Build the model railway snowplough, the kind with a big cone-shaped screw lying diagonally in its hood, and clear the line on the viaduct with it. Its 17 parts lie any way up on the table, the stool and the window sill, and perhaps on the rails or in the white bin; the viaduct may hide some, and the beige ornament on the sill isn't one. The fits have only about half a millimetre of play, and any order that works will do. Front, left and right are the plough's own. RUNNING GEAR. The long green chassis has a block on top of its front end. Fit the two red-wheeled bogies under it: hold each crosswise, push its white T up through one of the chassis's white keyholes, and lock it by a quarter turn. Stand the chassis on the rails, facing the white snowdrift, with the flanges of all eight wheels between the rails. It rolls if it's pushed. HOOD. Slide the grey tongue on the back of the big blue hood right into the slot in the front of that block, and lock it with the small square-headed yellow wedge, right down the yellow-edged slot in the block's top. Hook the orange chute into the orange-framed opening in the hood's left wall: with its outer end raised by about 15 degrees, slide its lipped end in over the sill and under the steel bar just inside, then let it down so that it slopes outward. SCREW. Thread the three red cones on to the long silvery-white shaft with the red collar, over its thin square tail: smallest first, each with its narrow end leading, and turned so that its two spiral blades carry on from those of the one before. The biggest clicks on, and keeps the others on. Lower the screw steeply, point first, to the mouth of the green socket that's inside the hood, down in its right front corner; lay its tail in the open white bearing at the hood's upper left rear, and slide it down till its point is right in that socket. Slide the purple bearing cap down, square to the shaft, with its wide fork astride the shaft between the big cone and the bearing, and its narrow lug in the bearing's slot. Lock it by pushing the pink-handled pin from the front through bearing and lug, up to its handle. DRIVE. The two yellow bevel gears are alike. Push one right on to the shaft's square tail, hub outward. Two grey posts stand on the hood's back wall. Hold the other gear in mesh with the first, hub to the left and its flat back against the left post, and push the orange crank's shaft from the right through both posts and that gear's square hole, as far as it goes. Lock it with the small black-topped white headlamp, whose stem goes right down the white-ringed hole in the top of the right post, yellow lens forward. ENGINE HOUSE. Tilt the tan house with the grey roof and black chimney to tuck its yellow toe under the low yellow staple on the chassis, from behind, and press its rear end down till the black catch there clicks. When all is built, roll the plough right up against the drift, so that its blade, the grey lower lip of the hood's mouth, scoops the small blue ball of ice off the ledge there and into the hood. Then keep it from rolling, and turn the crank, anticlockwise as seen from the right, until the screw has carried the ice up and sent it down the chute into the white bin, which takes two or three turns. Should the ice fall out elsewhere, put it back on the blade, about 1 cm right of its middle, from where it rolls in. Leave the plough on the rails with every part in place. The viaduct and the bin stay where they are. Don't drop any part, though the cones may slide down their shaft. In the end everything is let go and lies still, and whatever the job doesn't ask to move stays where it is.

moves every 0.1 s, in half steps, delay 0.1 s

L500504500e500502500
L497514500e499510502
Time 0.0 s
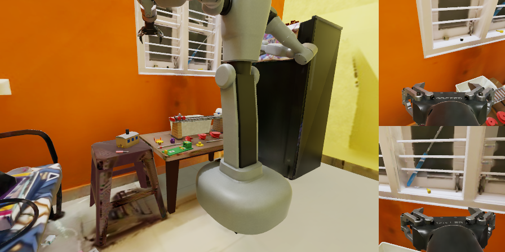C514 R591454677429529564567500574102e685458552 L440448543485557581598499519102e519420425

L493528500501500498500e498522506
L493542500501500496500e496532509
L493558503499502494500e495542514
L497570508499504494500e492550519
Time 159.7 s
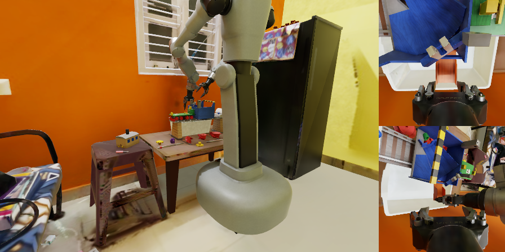C514 R519532658440572465450432446079e628422654 L495564649486597521415499448050e478448559

L507504490
L507504490
L507504490
L504504491
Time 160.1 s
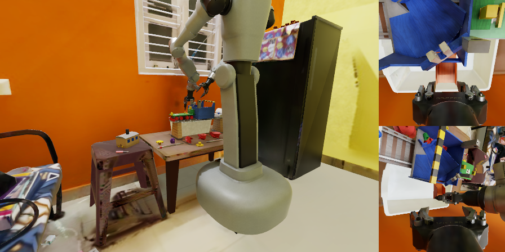C514 R519532658440572465450432446079e628422654 L496565647486597521415500448050e477448558

L504502491
L504502491
L503502492
L501502496
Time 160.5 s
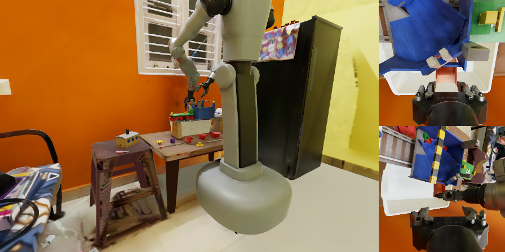C514 R519532658440572465450432446079e628422654 L497565645487597521415500448050e477449558

hold
hold
hold
L499502502500502500509
hold
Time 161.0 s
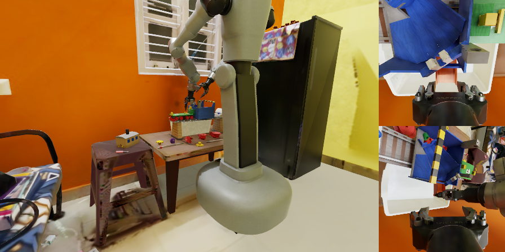C514 R519532658440572465450432446079e628422654 L497565645487597521415500448050e477449557

L499504502498500499500
L498504503
L497506505497500498500
L497506505
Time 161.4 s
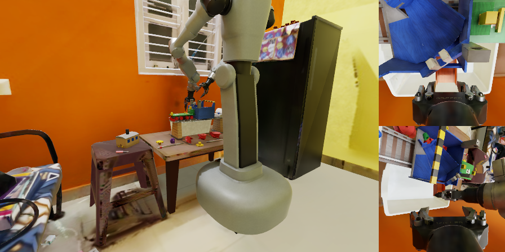C514 R519532658440572465450432446079e628422654 L497566645487597520414500448050e477449558

L495508507497500498500
L495510507495500497500
L497506505
L497504505
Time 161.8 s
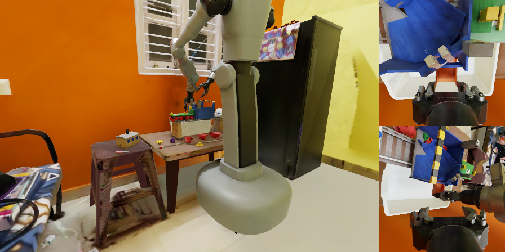C514 R519532658440572465450432446079e628422654 L497568646489598517414500449050e479449560

L498506506498500499500
L499506504
L499508504497500498500
L498508503
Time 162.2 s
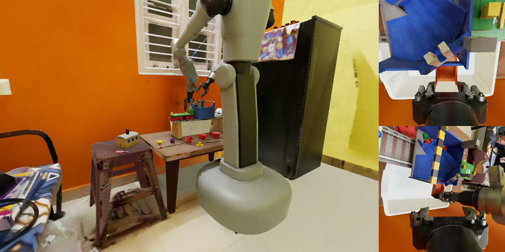C514 R519532658440572465450432446079e628422654 L496569646490598516414500449050e480449561

L498508503
L498508503497500498500
L500510503
L498508503
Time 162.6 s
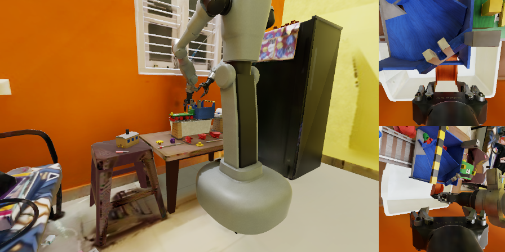C514 R519532658440572465450432446079e628422654 L496571647491599514414500449050e482450562

L498508503497498498500
L499510502
L499508502
L500506500e503492510
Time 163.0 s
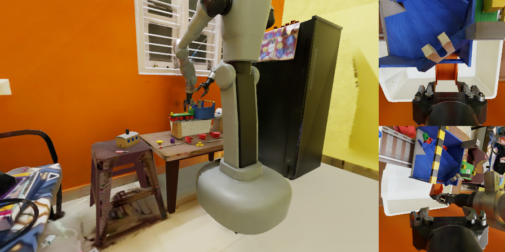C514 R519532658440572465450432446079e628422654 L496572647492599513415500448050e484450564

Le503492510
hold
hold
hold
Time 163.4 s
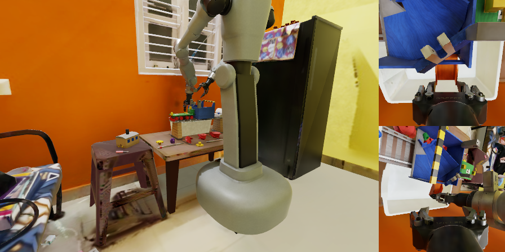C514 R519532658440572465450432446079e628422654 L496573647492599513415500448050e484449565

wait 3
L500498503498500499514
L500498503498500499513
L500500500500500500509
hold
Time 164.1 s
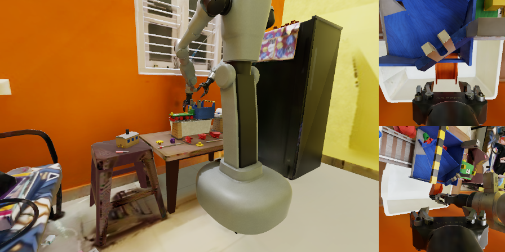C514 R519532658440572465450432446079e628422654 L496573648492599512414499448061e485449565

hold
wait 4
L501488498
L501476498
L503472502
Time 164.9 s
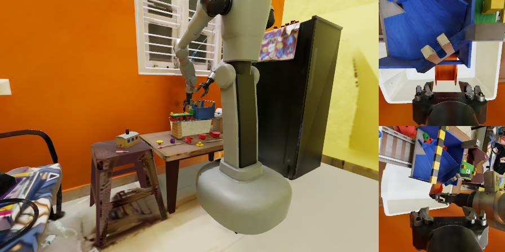C514 R519532658440572465450432446079e628422654 L496572647492599512414499448062e484448565

L506470502
L507470500
L506468502
L506468502
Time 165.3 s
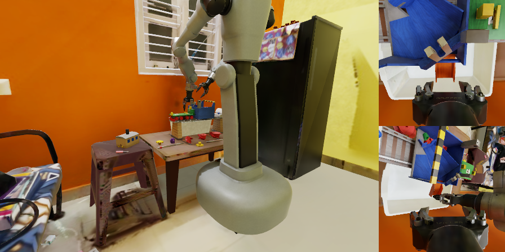C514 R519532658440572465450432446079e628422654 L496566646492599512415499448062e480446563

L504470501
L503482502e488484503
L503492502e494488505
hold
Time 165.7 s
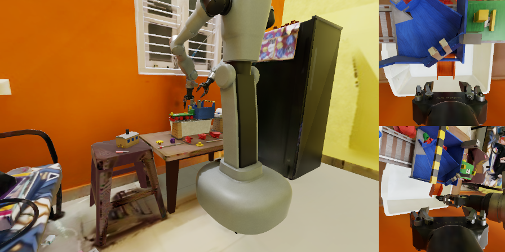C514 R519532658440572465450432446079e628422654 L497562646492599512415500448062e478444563

hold
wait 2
L492496497e492496494
L477492484e475492480
L455484463501502498500e450484460
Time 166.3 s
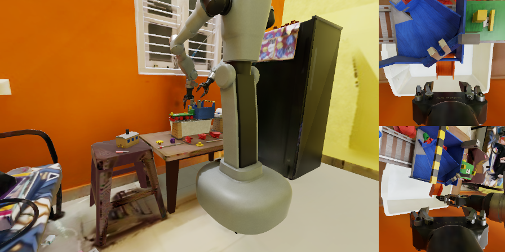C514 R519532658440572465450432446079e628422654 L496562645492599512414500448062e475443561

L440474443e430476436
L431462424501506498500e420468419
L438450411502506497500e418458402
L442440402504506498500e421450387
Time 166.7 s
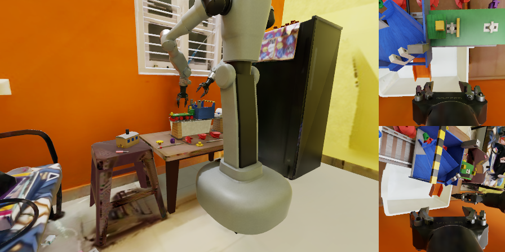C514 R519532658440572465450432446079e628422654 L481556632493599513414501449062e462437547

L453432393505506496500e429444376
L470426387505506493500e441440369
L481422388505506496500e457440371
L499424398505506496500e471442379
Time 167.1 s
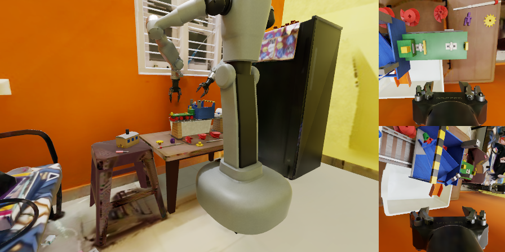C514 R519532658440572465450432446079e628422654 L469542609495599516413503451062e448426522

L511430409505506496500e485448391
L515438427505506496500e493456407
L518454444505504496500e498468430
L515472469e502482460
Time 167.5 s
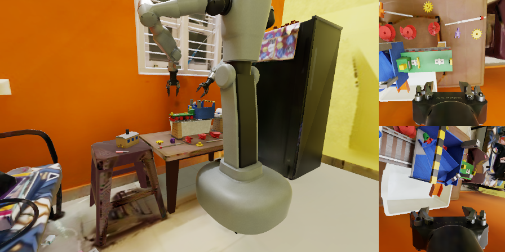C514 R519532658440572465450432446079e628422654 L469529591497598519412507453062e445416501

L508488489e500494486
L504496501
hold
hold
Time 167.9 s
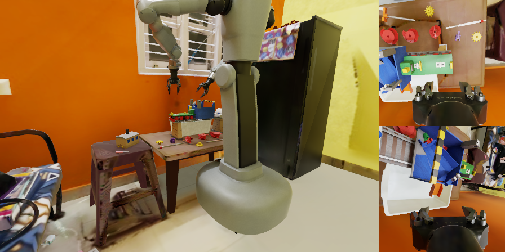C514 R519532658440572465450432446079e628422654 L470526588498598520412508454062e445415497

hold
L508518499497500498500e499506512
L537566490491496491500e500522542
L571630472485492487500e503546576
L592680447478490487500e513566603
L596702428477490491500e527578617
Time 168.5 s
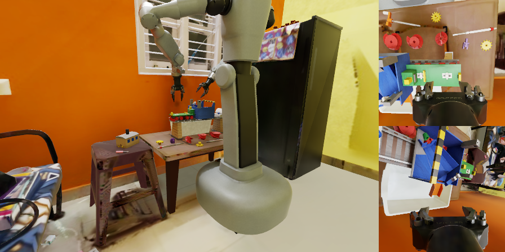C514 R519532658440572465450432446079e628422654 L481544586504599514414511450062e446421508

L582700419478492499500e543584619
L562682419483498507500e556584611
L540650437489502512500e559574596
L520610455496504512500e553556570
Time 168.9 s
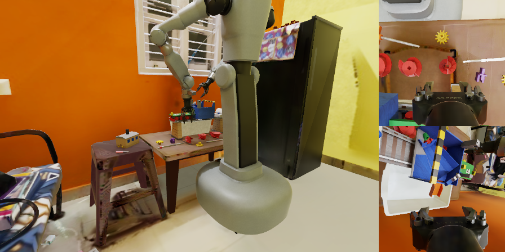C514 R519532658440572465450432446079e628422654 L499582572505600502416505445062e454436530

L505566476499504509500e534534542
L497528488e516514516
L494506501
hold
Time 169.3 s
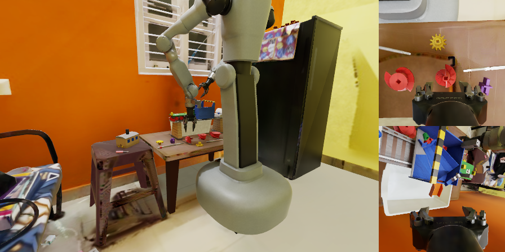C514 R519532658440572465450432446079e628422654 L501593567500600500415500447062e461443539

hold
hold
L499510502500500500478
L499518502500498500478
L500522497500498500485
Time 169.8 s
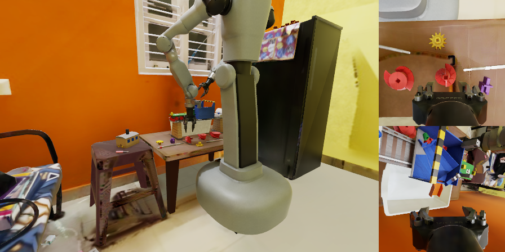C514 R519532658440572465450432446079e628422654 L501595568500600500415500447051e461444539

L500520497
L500516500
L502512501
L502512501
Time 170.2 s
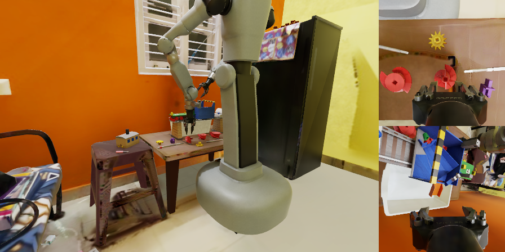C514 R519532658440572465450432446079e628422654 L501598567500600500416500446042e463446539

L502512501
L500512500
L501510498
L501510498
